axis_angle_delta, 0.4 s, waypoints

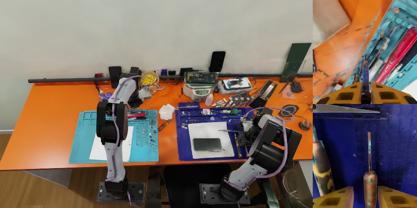R 234 -373 12, -2 1 -100, 1 -100 -1, 23. L 421 200 84, 10 9 -99, -86 -50 -14, 8. Camera -114 48 937, 53 3 -84, 2 -100 -2

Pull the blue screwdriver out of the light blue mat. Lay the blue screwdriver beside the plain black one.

right position: 0.8 1.7 5.5; rotation: 0.44 0.21 -0.87 4.5; gripper: 2.4
left position: -0.3 -0.2 1.8; rotation: 0.94 0.28 0.21 1.1; gripper: 0.0
